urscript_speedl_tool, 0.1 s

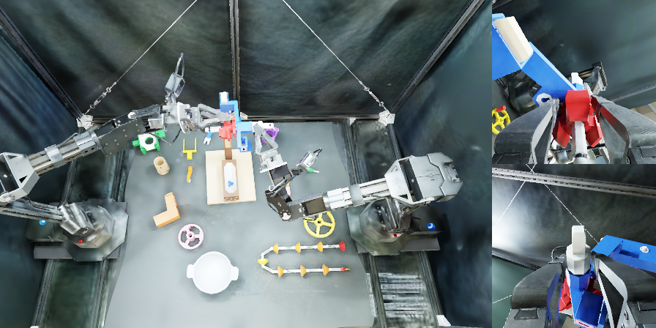R 38 658 407, -33 -37 87, -4 92 38, 24. L -40 650 428, 100 -1 8, 2 -93 -36, 34. Camera 1043, 1 90 43, 100 -2 0

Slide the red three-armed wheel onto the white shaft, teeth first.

speedl(in_tool([0.000, 0.000, 0.000, 0.00, 0.00, 0.00]), a=5) # right
rq_move(179) # right
speedl(in_tool([-0.011, 0.005, -0.070, 0.00, 0.00, 0.00]), a=5) # left
rq_move(113) # left
